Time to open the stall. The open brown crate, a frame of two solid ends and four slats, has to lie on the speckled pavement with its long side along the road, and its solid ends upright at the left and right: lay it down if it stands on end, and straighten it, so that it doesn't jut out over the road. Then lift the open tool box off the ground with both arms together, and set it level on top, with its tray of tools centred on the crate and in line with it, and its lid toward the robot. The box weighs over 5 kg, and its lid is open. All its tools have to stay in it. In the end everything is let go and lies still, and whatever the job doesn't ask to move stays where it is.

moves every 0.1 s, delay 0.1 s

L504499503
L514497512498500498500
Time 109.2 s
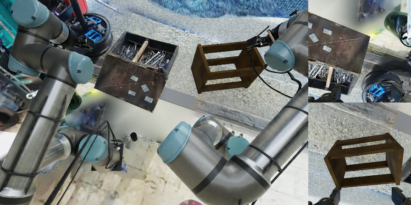C563 R610640386503587549400502502087 L423644386500589546400499502088

L531494526496500497500
L553492543493499495500
L578492559490499494500
L604495572487498493500
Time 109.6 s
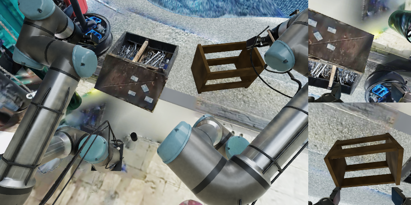C563 R610640386503587549400502502087 L431642393502590543400502502088

L588498558490499494500
L608504563488498494500
L629513564486497495500
L608512551488498496500
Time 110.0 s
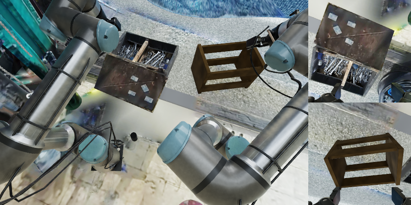C563 R610640386503587549400502502087 L456642408506594534400507500088

L632522552486497497500
L600519536490498498500
L626531535488497499500
L597525524491498499500
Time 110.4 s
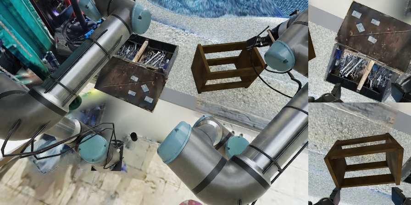C563 R610640386503587549400502502087 L484646419508597524400509497088

L626539523489497500500
L597531515491497500500
L624545511489496501500
L595536506492497501500
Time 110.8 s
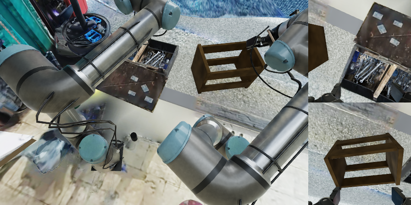C563 R610640386503587549400502502087 L511654424507598516401508494088

L618550500490497502500
L631561492490496504500
L607551492492497503500
L611558485491496504500
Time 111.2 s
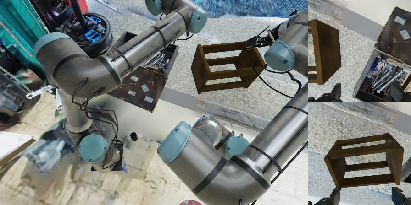C563 R610640386503587549400502502087 L539666424505600508401506490088

L604559480492497504500
L595557477493497504500
L577547479494497504500
L552533484496498503500
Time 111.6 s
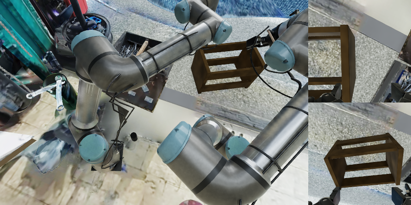C563 R610640386503587549400502502087 L563680419501600502401502487088

L531520490498499502500
L516510494
L508505497
L504502499
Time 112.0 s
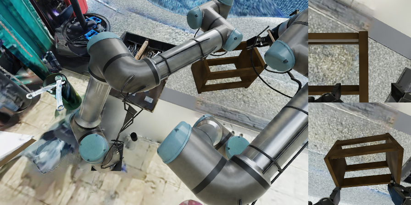C563 R610640386503587549400502502087 L570684416500600500401500487088

L502501500
hold
hold
hold
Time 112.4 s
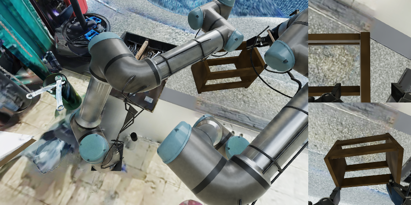C563 R610640386503587549400502502087 L571685416500600500401500487088

R503501502
R511504509496499500500
R524511520492499500500
R539519533487497501500
R552530547483496501500
R562544560479495500500
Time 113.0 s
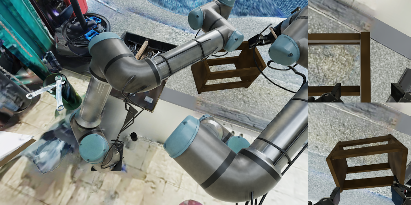C563 R616643391501591542400501500087 L571685416500600500401500487088

R568559570476494500500
R568573577474493499500
R552560561479494499500
R548568561480493498500
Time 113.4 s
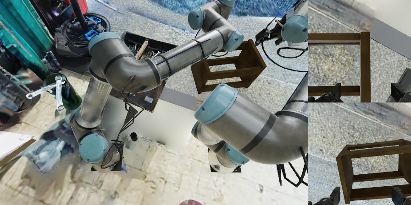C563 R633657407499597524400500495087 L570685416500600500401500487088

R543573559480493498500
R539578558481493498500
R533575553482493498500
R524562541486494498500
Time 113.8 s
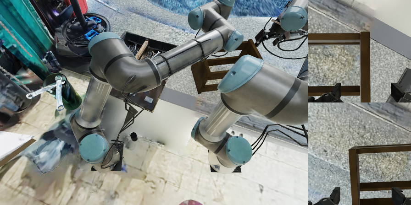C563 R643674420500600508401500489087 L570685416499600500401499487088

R516543528491496499500
R509526517495498499500
R505514509
R502506505
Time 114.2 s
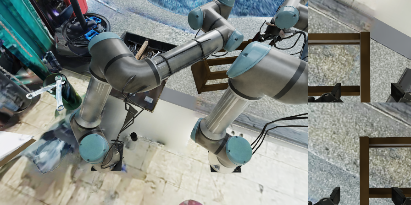C563 R647684426500600500401500486087 L570685416500600500401500487088

R501503502
hold
hold
hold
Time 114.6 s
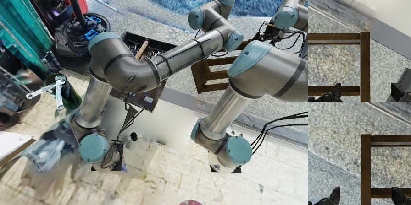C563 R647684427500600500401500486087 L570685416500600500401500487088

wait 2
R500505500500500500467 L500506499500500500467
R500510500500500500467 L500511499500500500467
R499514499500500500467 L500514499500500500467
R499517499 L500516499
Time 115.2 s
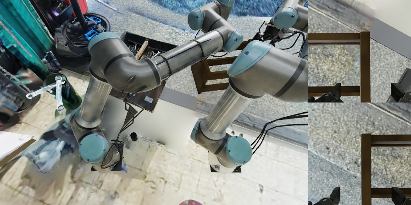C563 R647685427501600500401501486080 L570686416500600500401500487079

R499518499499500500475 L500517499500500500476
R499517499499500500491 L500516499500500500490
R499517499 L500516499
R499516498 L500515499
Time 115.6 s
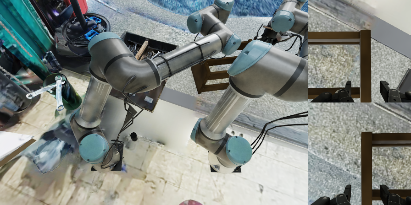C563 R647689427501600500401501486054 L570690416500600500401500487055

R499514498 L500514499
R499513498 L500512499
R499512499 L500511499
R499511499 L500511499
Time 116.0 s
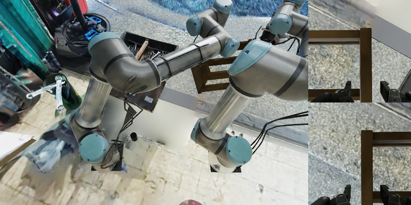C563 R647692427501600500401501486055 L570693416500600500401500487055

R499510499 L500510500
R499508499 L500509500
R499507499 L500508500
R499507499 L500508500
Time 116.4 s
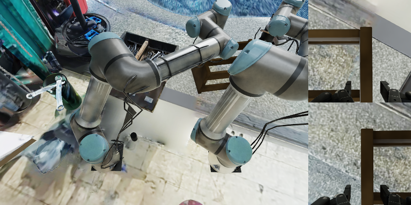C563 R647694427501600500401501486055 L570695416500600500401500487055

R499507499 L500508500
R499507499 L500507499
R499506499 L500507499
R499506498 L500507499
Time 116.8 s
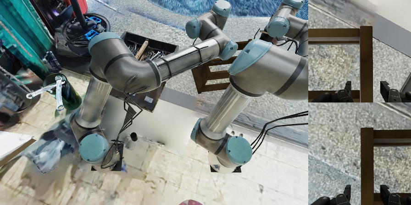C563 R647696427501600500401501486055 L570696416500600500401500487055

R499506498 L500507500
R499506498 L500507500
R499505499 L500507500
R499505499 L500507500
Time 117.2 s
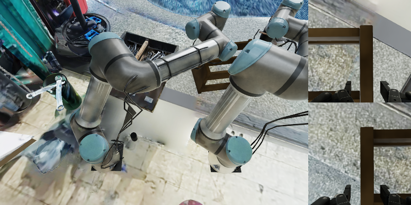C563 R647697427501600500401501486055 L570697416500600500401500487055

R499505499 L500507499
R499505499 L500507499
R499506499 L500506499
R499505499 L500506500
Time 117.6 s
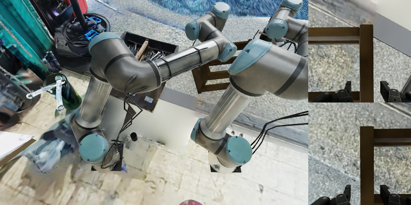C563 R647698427501600500401501486055 L570698416500600500401500487055

R500504499 L500505500
R500503499 L500504500
R500502499 L500504500
R500502499 L500503500
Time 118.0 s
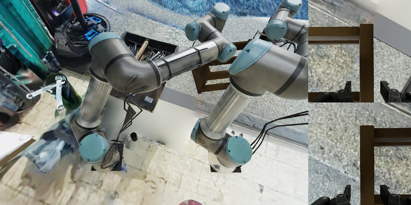C563 R647698427501600500401501486055 L570699416500600500401500487055

R499502499 L500503500
R500502499 L500502500
R500501499
hold
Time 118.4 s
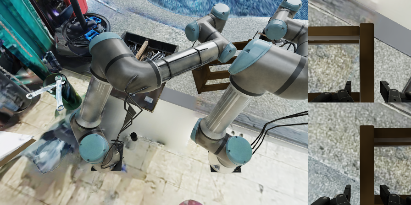C563 R646699427501600499401501486055 L570699416500600500401500487055

hold
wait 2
R500499500500500500460 L500499500500500500460
R500499500500500500460 L500499500500500500460
R500499500500500500460 L500499500500500500460
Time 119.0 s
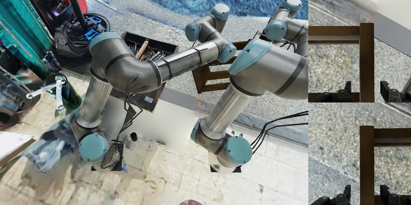C563 R646699427501600499401501486055 L570699416500600500401500487055

L500499500
R500499500501500500460 L501499500500500500460
R500499500501500500469 L501498500500500500468
R500495500501500500479 L500495500500500500479
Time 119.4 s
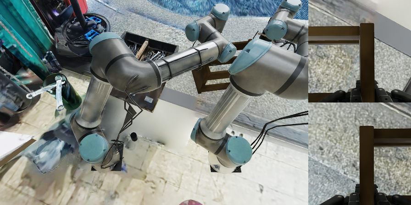C563 R646699426500600499401500486021 L570699416499600500401499487021

R500492500501500500479 L500492500500500500479
R500488499500501500479 L499488501500501500479
R500485497500502500490 L498485503500502499490
R498485493500505500490 L497486507500505499490
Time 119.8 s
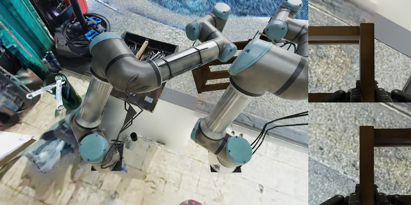C563 R646698426500600499401500487021 L570698416499600500401499487021

R497487489500508500490 L494487510500508499490
R496490484500511500490 L493490514500511499490
R494494481500513500490 L492493516500513500490
R493497478500515500490 L492496518500515500490
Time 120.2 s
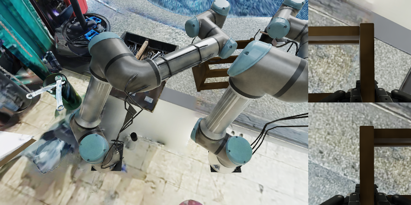C563 R645695423500600499400500493021 L569695418500600500400500494021

R493498478500515500490 L492498518500515500490
R492499478500515500490 L492499519500515500490
R491499478500515500490 L493500519500515500490
R490499479500515500490 L494500518500515500490
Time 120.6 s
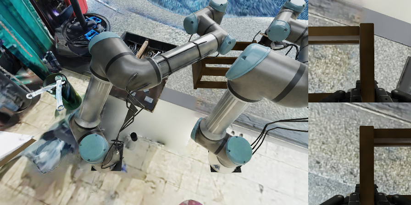C563 R644694418500600499400500506021 L567695422499600499400499506021

R490499479501514499490 L494500518500514500490
R492499483501512499490 L495500514500511500490
R492499485501511499490 L496500513500510499490
R492500486500510500490 L497500512500510499490
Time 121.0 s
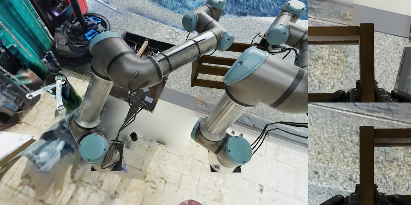C563 R641694413500600499401500517021 L565695426499600499402499517021

R493500487500509500490 L498500512500509499490
R493500487500509500490 L499500511500509499490
R493500488500508500490 L499500510500508500490
R493500489500507500490 L499500509501508500490
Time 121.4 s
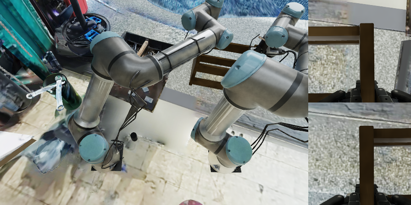C563 R640695410500600499403500525021 L565695429500600499403500525021

R494500490500507500490 L499500509501507500490
R495500491500506500490 L499500508501506500490
R496501493500505500490 L499501506500505500490
R496502495500504500490 L499502505500504500490
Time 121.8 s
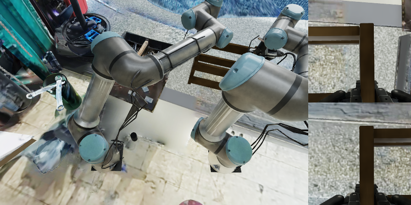C563 R638695408500600499405500530021 L564695431499600500405500530021

R497503496500503500490 L499504504500503500490
R497504497 L500504504
R498504497500502500490 L500504504
R498503498 L500503503
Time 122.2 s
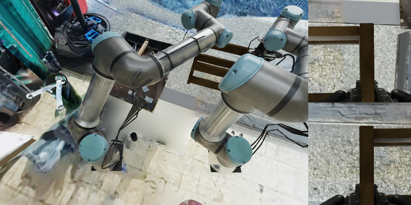C563 R637696407500600499405500532021 L564696431499600499405499533021

R499503499 L500503502
R499503499 L500503502
R499503499 L500503502500501499490
R499504499 L500504501
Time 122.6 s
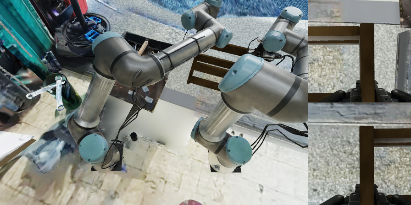C563 R637696407500600499406500533021 L564697432499600499406499533021

R500504500 L500504501
R500504500 L500504501
R500504500 L500504501
R500504500 L500505501
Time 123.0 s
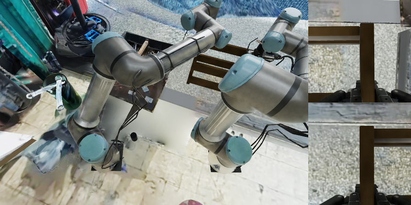C563 R637697406500600499406500533021 L564698432500600499406500533021

R500505500 L500505500
R500505500 L500505500
R500505500 L500505500
R500504500 L500504500
